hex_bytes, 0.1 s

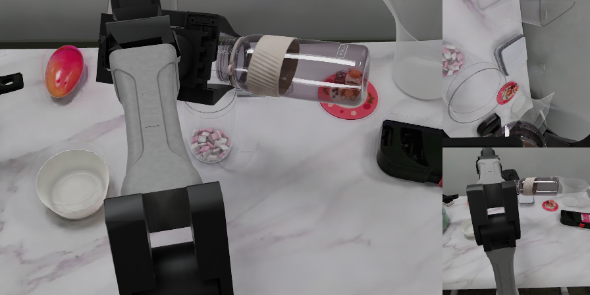R 14 590 572, 39 68 62, 12 -71 70, 66. Camera 813, 0 81 58, 100 0 0

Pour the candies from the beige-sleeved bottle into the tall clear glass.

7DB7F77F47C285E8C8AA0
